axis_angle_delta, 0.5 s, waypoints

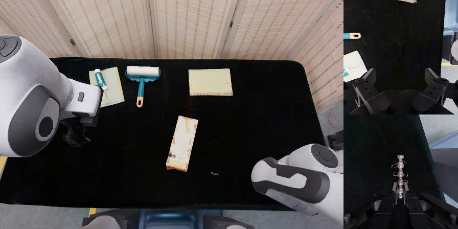R 226 -357 35, -15 8 -99, -92 36 17, 10. L 332 250 323, 1 -1 -100, -100 0 -1, 85. Camera 153 -5 869, 38 3 -92, 6 -100 -1

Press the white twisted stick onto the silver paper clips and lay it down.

right position: 0.5 -0.2 -1.2; rotation: -0.76 0.52 0.39 1.3; gripper: 0.0
